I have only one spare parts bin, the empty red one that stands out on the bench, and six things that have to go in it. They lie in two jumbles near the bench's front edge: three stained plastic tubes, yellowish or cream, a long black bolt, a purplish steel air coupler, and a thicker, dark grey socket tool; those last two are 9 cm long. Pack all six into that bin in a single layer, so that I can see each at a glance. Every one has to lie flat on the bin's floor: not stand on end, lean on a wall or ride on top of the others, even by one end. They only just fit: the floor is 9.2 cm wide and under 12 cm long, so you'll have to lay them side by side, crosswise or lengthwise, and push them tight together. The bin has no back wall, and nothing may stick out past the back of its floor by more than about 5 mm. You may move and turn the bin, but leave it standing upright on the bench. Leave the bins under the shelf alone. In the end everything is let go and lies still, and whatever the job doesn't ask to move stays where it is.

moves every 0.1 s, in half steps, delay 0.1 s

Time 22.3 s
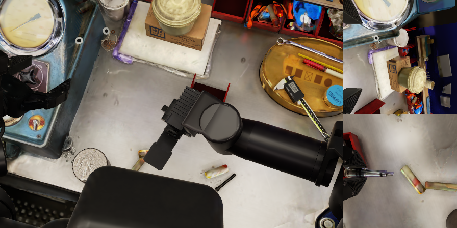C572 R514766333494598521414484549017e584677274 L441723348546559567584495446103e418711231

R589488620510476511490
R584496607509478508504
R576498595507480508500
R552498567504486505490
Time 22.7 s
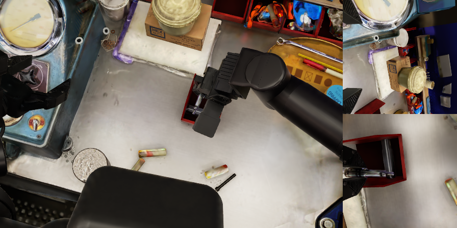C572 R529766353481595524409474531017e586669278 L441723348546559567584495446103e418711231

R539496548503492501490
R512496523503494501504
R506496511
R499496503500500500490
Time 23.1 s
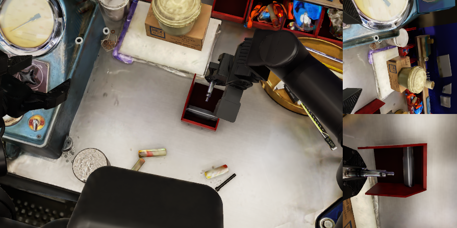C572 R534766359479595524408473528017e582666281 L441723348546559567584495446103e418711231

R499496503
R497496503500500500504
R499496503
R498498501500500500490
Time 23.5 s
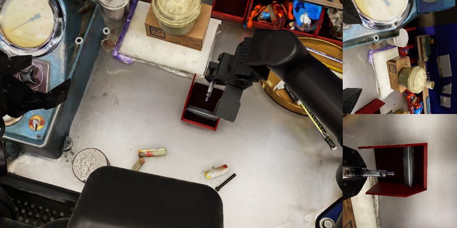C572 R534766359479595524408473528017e582666281 L441723348546559567584495446103e418711231

hold
R500500500500500500504
R495522504
R489546506500498500490
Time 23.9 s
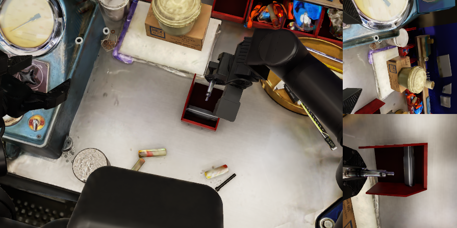C572 R534766360479595525408472528017e580667282 L441723348546559567584495446103e418711231

R484570501
R480580498500500500504
R484568495
R489554491497500499490
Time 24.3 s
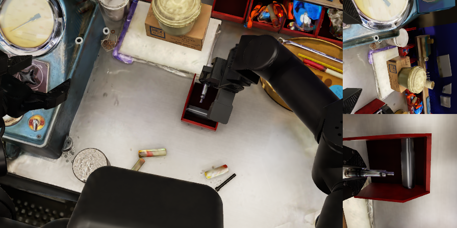C572 R530779361479594525408472527017e573671284 L441723348546559567584495446103e418711231

R490530482
R489514472500500500504
R489506468
R489504468498500501490
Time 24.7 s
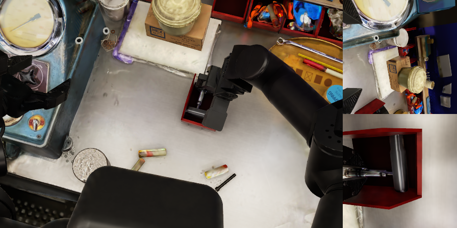C572 R528783357479595525408473527017e572674283 L441723348546559567584495446103e418711231

R491504480
R495502491500500500504
R497502497
R497504497501500502490
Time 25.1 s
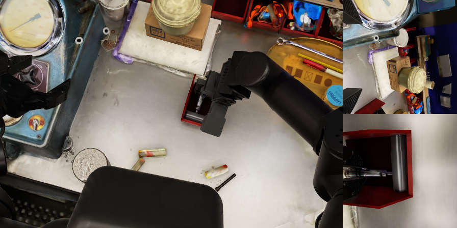C572 R528783355480595525408473528017e575674281 L441723348546559567584495446103e418711231

R497504497
R499504496500500500504
R499502496
R499502496498498501490
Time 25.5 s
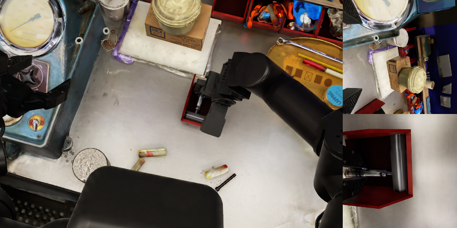C572 R527783355480595525408473527017e575674281 L441723348546559567584495446103e418711231

hold
R501500502500500500504
hold
R500500500500500500490
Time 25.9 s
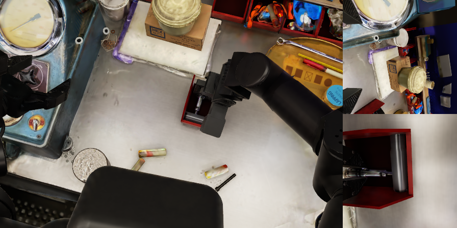C572 R527783355479595525408472527017e575675281 L441723348546559567584495446103e418711231

hold
R502500499500500500504
R502498499500500500514
R500498500500500500506
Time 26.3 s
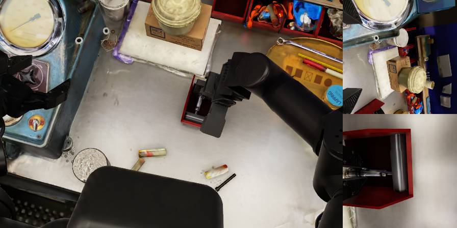C572 R528783354479595525408473527018e576674281 L441723348546559567584495446103e418711231

R503480497
R506464492
R506470500
R501488504
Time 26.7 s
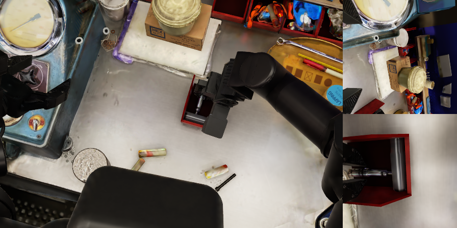C572 R528779353479595524408473527023e578673280 L441723348546559567584495446103e418711231

R501498502
hold
hold
R499498485497506499477
R498498469495514497477
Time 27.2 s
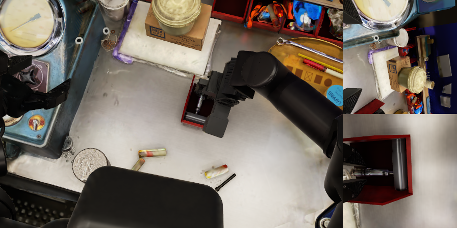C572 R529778353480595525408474529015e580673279 L441723348546559567584495446103e418711231

R496510463493512498485
R495522466494510500500
R492526482496506501500
R486528490499502504500
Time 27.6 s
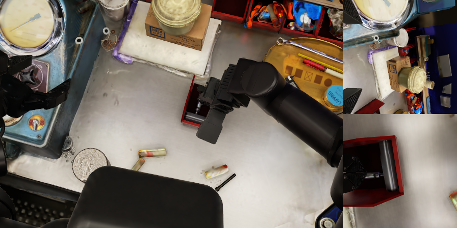C572 R528781347483596523410475537000e582675277 L441723348546559567584495446103e418711231

R479516501503500508500
R478510499503500509500
R477510495503500509500
R477512493501500510500
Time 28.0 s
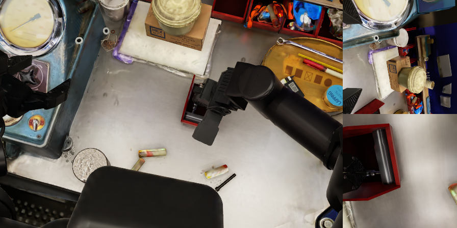C572 R523782349476594526412468536000e581676276 L441723348546559567584495446103e418711231

R502496487496500493500
R530480484488500477500
R530466494490498476500
R527462504492498477500
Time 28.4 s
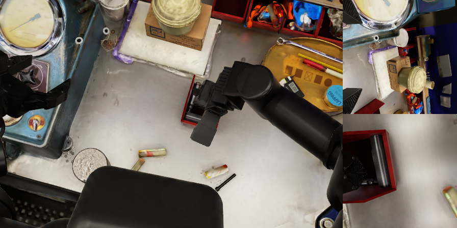C572 R527779347487597520410480538000e581675277 L441723348546559567584495446103e418711231

R511480501496498487500
R499492503
hold
hold
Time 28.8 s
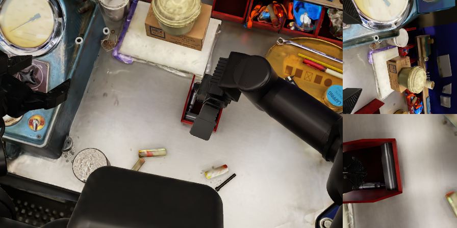C572 R528777347492598518408485537000e581673278 L441723348546559567584495446103e418711231

hold
R492484490497508499529
R484466482497516497529
R456450464496532499524
R437444445492546501509
R412468420489560504500
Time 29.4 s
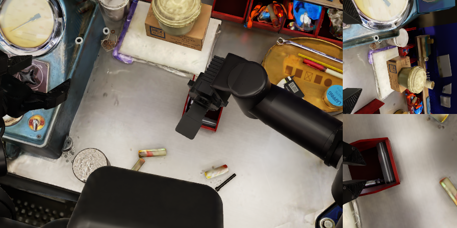C572 R523767341499599516419490558028e581676276 L441723348546559567584495446103e418711231

R402492410487570504500
R392522399485572507500
R392536403485572507500
R406540409485564507500
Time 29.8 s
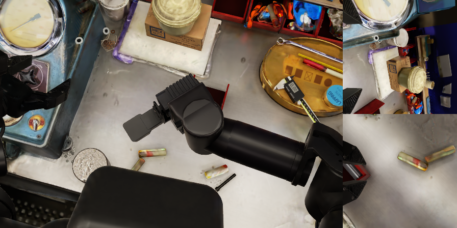C572 R505768325503600507461495592028e571687273 L441723348546559567584495446103e418711231

R418536420488556508500
R447528444491540505500
R461520458493526504500
R484510482496514501500
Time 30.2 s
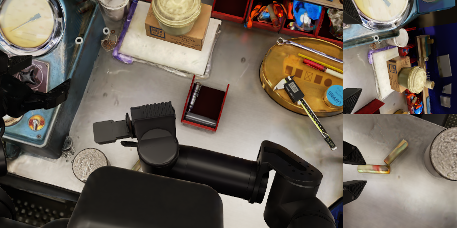C572 R493773313500600500491500600028e558696270 L441723348546559567584495446103e418711231

R493504492
hold
hold
hold
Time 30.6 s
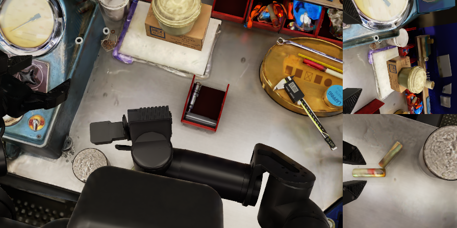C572 R492774312500600500492500600028e555697268 L441723348546559567584495446103e418711231

R503522501
R503542501501498502500
R501546496
R503540495
R501532496
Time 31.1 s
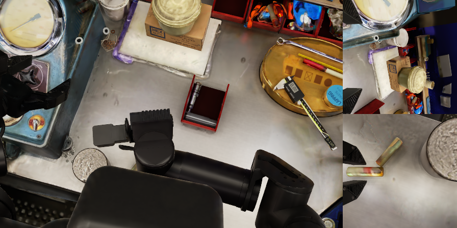C572 R493782313499600500491500600028e555699266 L441723348546559567584495446103e418711231

R499528496
R497526497
R499524498
R499514498
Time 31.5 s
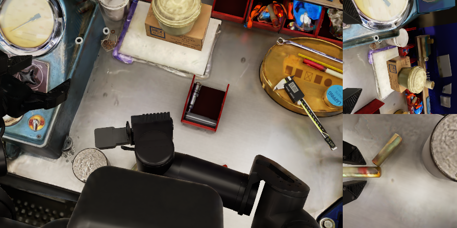C572 R493787312499600500491500600028e553701264 L441723348546559567584495446103e418711231

R499506498
hold
hold
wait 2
R500500500500500500484
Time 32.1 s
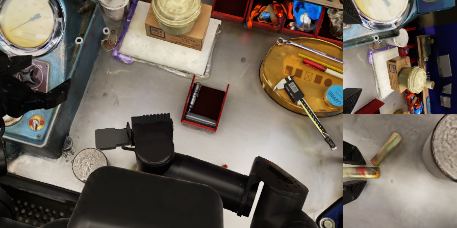C572 R492787312499600500492500600028e553701264 L441723348546559567584495446103e418711231

R500500500500500500484
R500500500500500500488
R500500500500500500493
R500500500500500500493
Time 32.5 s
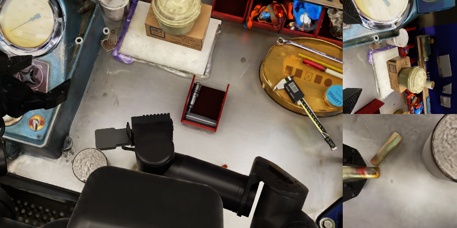C572 R492787312499600500492500600021e553701264 L441723348546559567584495446103e418711231

R500500500500500500493
R503478501
R503456503
R527446529502508499490
R548450547502514499490
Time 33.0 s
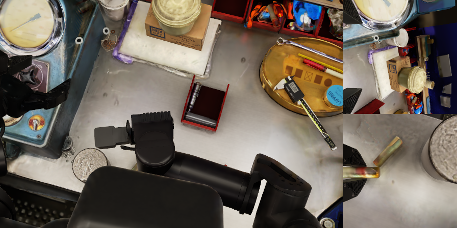C572 R494781313499600499493501600021e556699266 L441723348546559567584495446103e418711231

R574446570502522499490
R586440581502526499490
R598440592504528499490
R601444593502528499490
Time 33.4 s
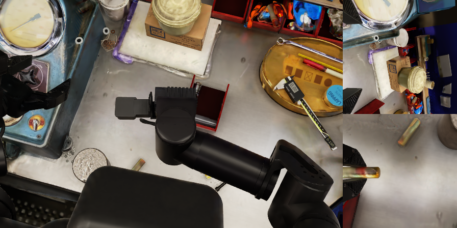C572 R510771327499600499510501600020e562694270 L441723348546559567584495446103e418711231

R597462588502528499490
R589476584502526499490
R566492558502518499490
R546498542502512499490e507480515
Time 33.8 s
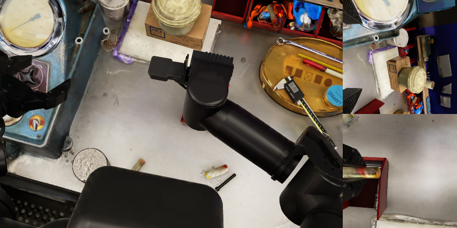C572 R527766342499600500526500596020e566689274 L441723348546559567584495446103e418711231

R521500518e506486511
R515494512
R503498503
hold
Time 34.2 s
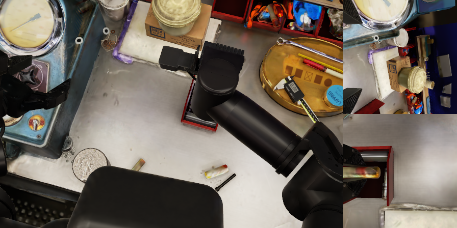C572 R529766344499600500528500596020e567688275 L441723348546559567584495446103e418711231

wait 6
R503520501
R504540501500502500490
R504560492
R501570491
R501562491
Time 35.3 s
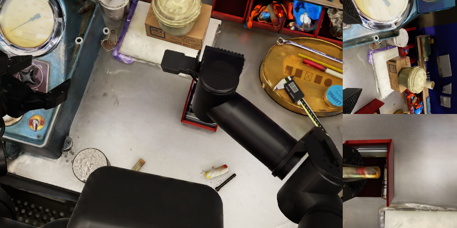C572 R531776345500600501529499596021e564690274 L441723348546559567584495446103e418711231

R499548490
R496530487
R491522480
R493512485
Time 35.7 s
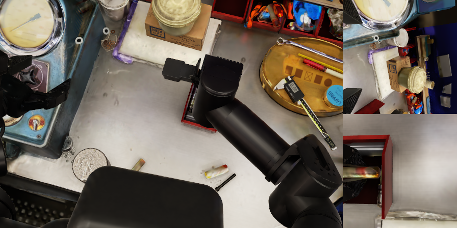C572 R530783343500600500529500596021e562692273 L441723348546559567584495446103e418711231

R496506493e505496503
hold
hold
hold
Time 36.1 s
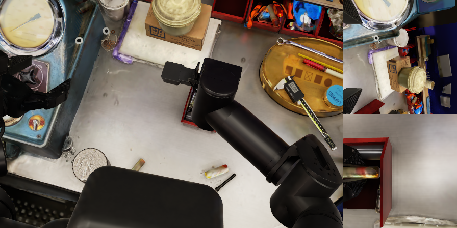C572 R530784342500600500529500596021e562692272 L441723348546559567584495446103e418711231

hold
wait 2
R499500498500500500514
R499500498500500500506
R497476499
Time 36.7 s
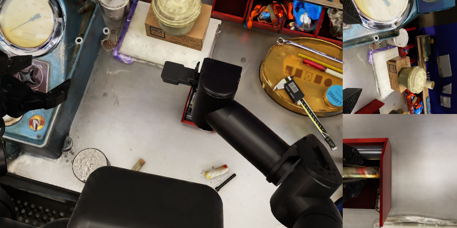C572 R530784343499600500529500596027e563691273 L441723348546559567584495446103e418711231

R497452497
R473426482502480499500
R452414463502464499500
R423432439502446499500
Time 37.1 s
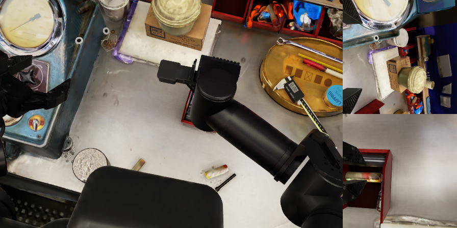C572 R524771337499600499518501598026e568689273 L441723348546559567584495446103e418711231

R410452427502436499500
R399488413500428500500
R399512413502428499500
R398528410499428498500
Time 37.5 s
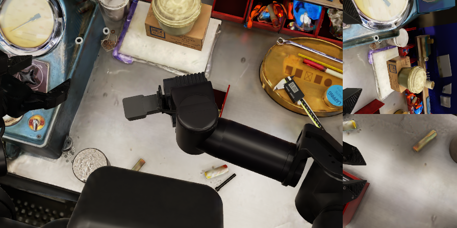C572 R505767322499600500471500596026e570687274 L441723348546559567584495446103e418711231

R396532410499428498500e463502515
R406530422502436499500
R415526427502440499500
R439518449502458499500
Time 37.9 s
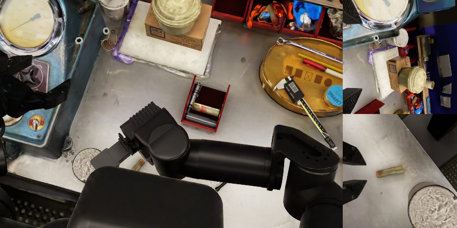C572 R485773305499600500430500572026e563688276 L441723348546559567584495446103e418711231

R462512468501472497500
R485508488499488498500
R495502497e496506495
Re502508493
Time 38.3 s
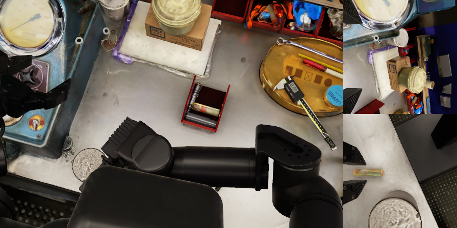C572 R481774301500600500422500563026e559688277 L441723348546559567584495446103e418711231

hold
hold
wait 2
R503522501
R503542501499500503500
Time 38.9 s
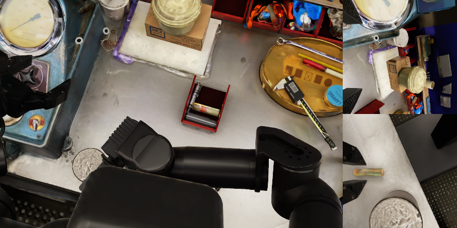C572 R481775301500600500422500563026e559689276 L441723348546559567584495446103e418711231

R502546499
R503540495
R499532496
R496526495e490520482
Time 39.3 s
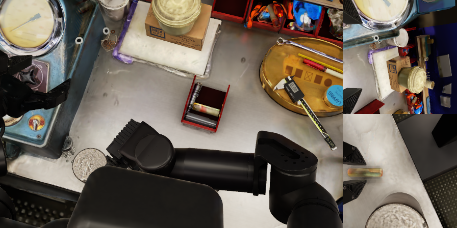C572 R481784301499600499423500563026e558692274 L441723348546559567584495446103e418711231

R497524497e492520482
R498524494
R497512499
R496502499
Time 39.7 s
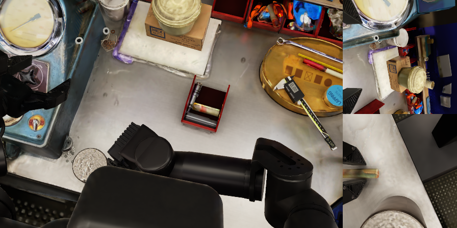C572 R481788301499600499423500563026e557694272 L441723348546559567584495446103e418711231

R496500499
hold
hold
R498500501500498500484
R498500501500498500484
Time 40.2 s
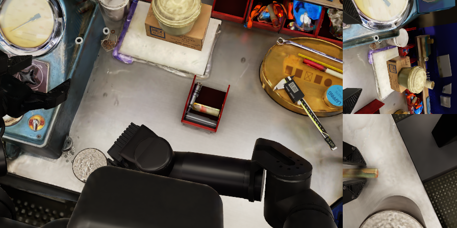C572 R481788301499600499422500563023e556694272 L441723348546559567584495446103e418711231

R500500500500500500487
R500500500500500500494
R500500500500500500495
R500500500500500500495
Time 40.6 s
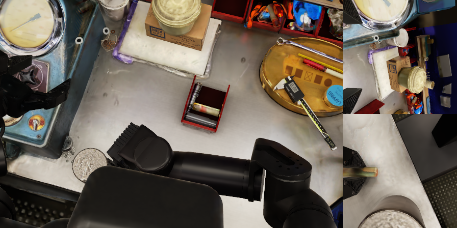C572 R481788301499600499422500563015e557694272 L441723348546559567584495446103e418711231

R500500500500500500495
R503480501500500500505
R503460503
R518454523500514500500
R535460543502526499500
R564462565502542499500
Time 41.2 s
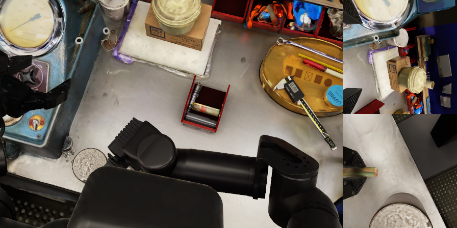C572 R485781304500600499428501570015e561692272 L441723348546559567584495446103e418711231

R577458578501552502500e539498489
R586456587501558502500e535496490
R583458584501558502500
R584460586500558500500
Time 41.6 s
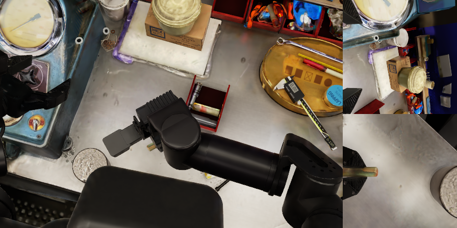C572 R501772320499600500460500592015e567691272 L441723348546559567584495446103e418711231

R589460590500560500500
R592466593500562500500
R592476593500562500500
R583488584500556500500
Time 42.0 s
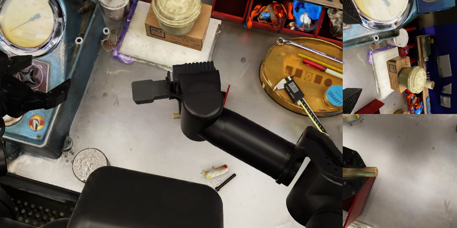C572 R519767338500600500502500600015e568688274 L441723348546559567584495446103e418711231

R572494577502550499500
R552500554500536500500
R533500535500524500500
R514500516500512500500
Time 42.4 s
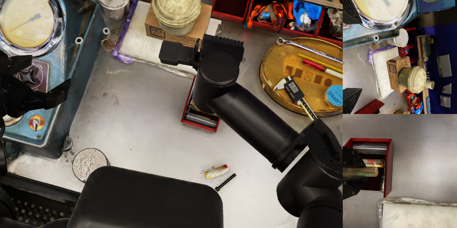C572 R531767350500600500528500596015e564686277 L441723348546559567584495446103e418711231

R503498508e501490508
Re504492505
R506496504
R504500501
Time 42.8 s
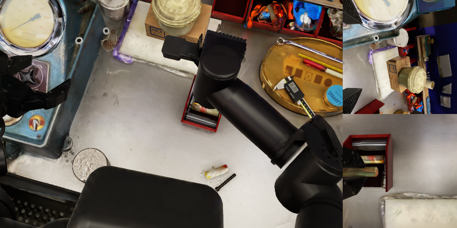C572 R531767351500600500530500595015e563685278 L441723348546559567584495446103e418711231

hold
hold
hold
R503520497
R505538496
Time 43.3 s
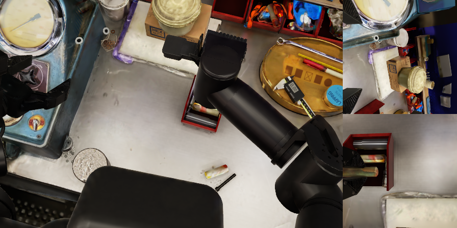C572 R532767351500600501530499595015e563686278 L441723348546559567584495446103e418711231

R506558492
R506566492
R506558492
R500546494
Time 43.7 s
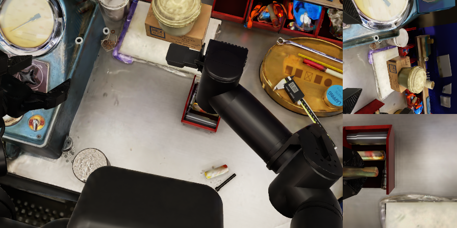C572 R534779350500600500530500595015e561688276 L441723348546559567584495446103e418711231

R495532491
R492526484
R491514480
R490506478e517500494
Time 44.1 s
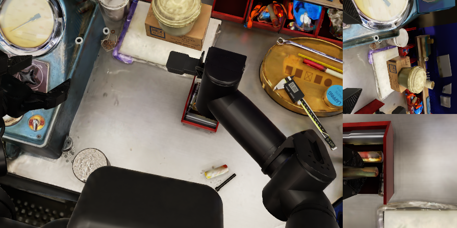C572 R533784348500600500531500595015e559690275 L441723348546559567584495446103e418711231

R494502487e513496500
hold
hold
R499496503
